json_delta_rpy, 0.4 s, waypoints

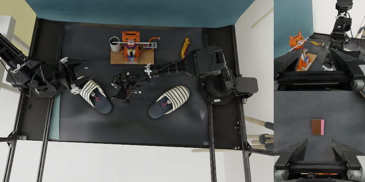R -39 23 52, 1 -1 -100, 24 97 -1, 49. L -20 179 264, 42 -91 4, -91 -42 0, 63. Camera -269 -23 943, 23 0 -97, 4 -100 1

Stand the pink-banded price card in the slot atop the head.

{"right": {"position": {"x": -14.6, "y": -0.2, "z": -23.6}, "rotation": {"roll": 0.1, "pitch": 0.0, "yaw": -0.4}, "grip": 0.76}, "left": {"position": {"x": 0.0, "y": 0.0, "z": 0.2}, "rotation": {"roll": 0.1, "pitch": 0.1, "yaw": 0.0}, "grip": 0.98}}
